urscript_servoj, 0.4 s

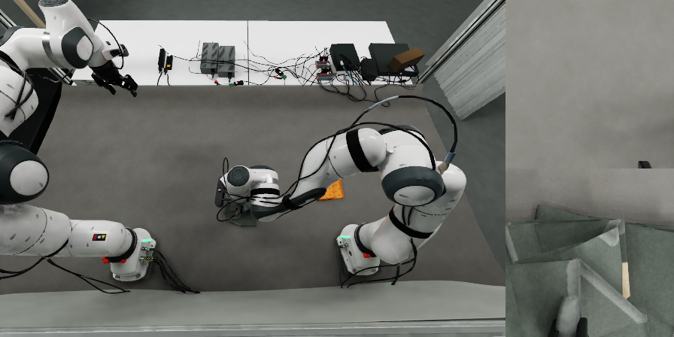R joints 30 26 43 -121 -26 138 7, 168 30 117, 1 2 -100, 100 -10 0, 13. L joints -1 1 -1 -105 2 107 6, 577 512 377, 3 1 -100, -14 -99 -2, 88. Camera -63 -5 1060, 39 -2 -92, -2 -100 2
servoj([0.5268, 0.4537, 0.7460, -2.1042, -0.4613, 2.4002, 0.1206]) # right
rq_move(218) # right
servoj([-0.0144, 0.0184, -0.0154, -1.8244, 0.0269, 1.8703, 0.1038]) # left
rq_move(2) # left

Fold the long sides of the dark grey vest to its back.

servoj([0.3034, 0.1449, 0.9239, -2.2214, -0.1512, 2.2913, -0.2289]) # right
rq_move(255) # right
